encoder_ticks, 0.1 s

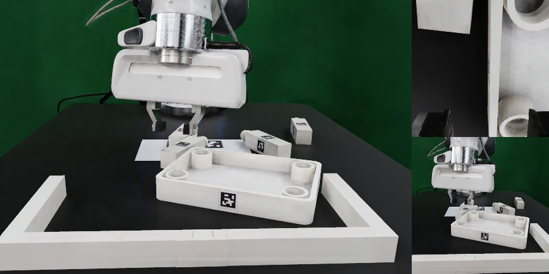R joints 2 18 -12 -152 -18 181 79, 441 -62 83, 18 -8 -98, 44 90 0, 35. Camera 1004 -89 232, -95 13 -28, 13 99 1
2070,2257,1913,320,1846,4109,2948,35

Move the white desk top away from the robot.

2104,2368,1889,354,1852,4191,2968,34
